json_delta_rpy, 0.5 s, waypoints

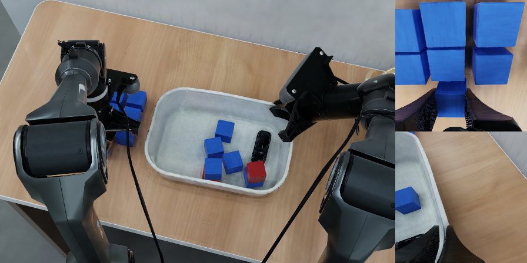R 379 -51 68, 15 66 -73, 94 -33 -11, 10. L 239 258 35, -21 -2 -98, 2 -100 1, 29. Camera -115 -28 959, 41 11 -90, 26 -97 0

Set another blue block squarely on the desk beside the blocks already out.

{"right": {"position": {"x": -0.1, "y": 0.0, "z": 0.0}, "grip": 0.05}, "left": {"position": {"x": 0.9, "y": 0.6, "z": -3.5}, "rotation": {"roll": 0.0, "pitch": 0.2, "yaw": -0.1}, "grip": 0.45}}
